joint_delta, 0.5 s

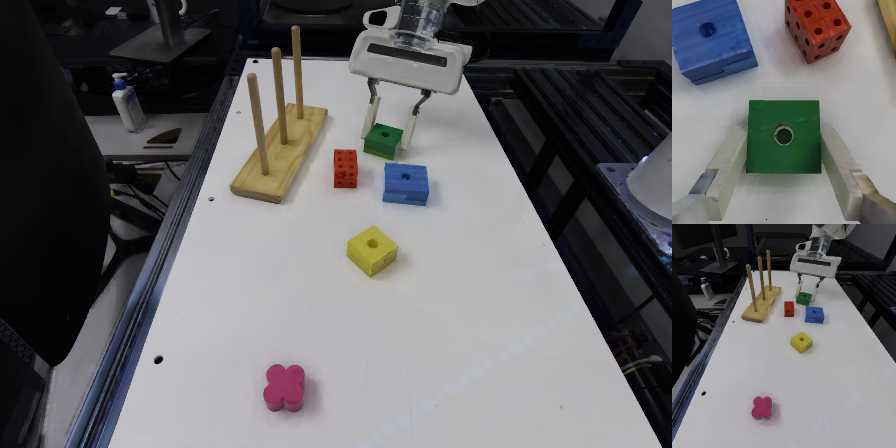R joints -58 25 29 -136 41 149 -86, 454 -151 21, 22 46 -86, 90 -44 -1, 59. Camera 563 449 416, -2 -69 -72, -100 1 3

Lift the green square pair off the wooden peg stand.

R500500499499490498497460
